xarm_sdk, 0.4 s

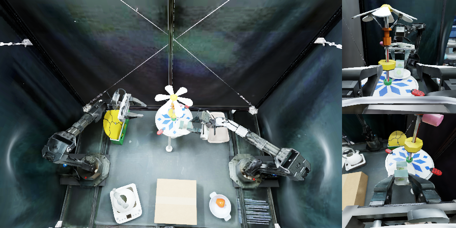R 195 -108 268, 16 87 -47, 99 -17 1, 35. L 244 139 353, -18 -98 8, -98 18 1, 54. Camera -204 -2 1250, 43 0 -90, 1 -100 1
right.set_servo_cartesian([194.8, -108.4, 268.1, 178.9, -61.7, 81.0])
right.set_gripper_position(446)
left.set_servo_cartesian([244.2, 139.0, 352.9, 10.5, -85.4, 69.4])
left.set_gripper_position(688)

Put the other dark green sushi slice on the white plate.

right.set_servo_cartesian([199.4, -98.5, 270.1, 180.1, -62.2, 79.4])
right.set_gripper_position(0)
left.set_servo_cartesian([244.2, 139.0, 353.0, 9.6, -85.4, 70.2])
left.set_gripper_position(699)
